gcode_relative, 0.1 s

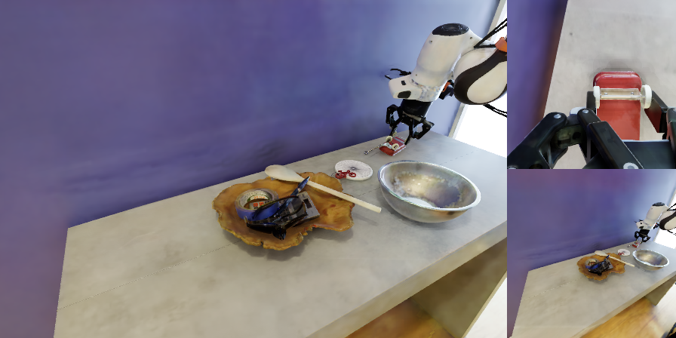R 633 -66 39, 25 -17 -95, -96 -17 -23, 49. Camera 166 753 424, 74 -42 -52, -51 -86 -3

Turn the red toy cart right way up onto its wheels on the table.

G91 G1 X-2.3 Y0.5 Z8.5 A-0.2 B-0.1 C0.0 S8.2
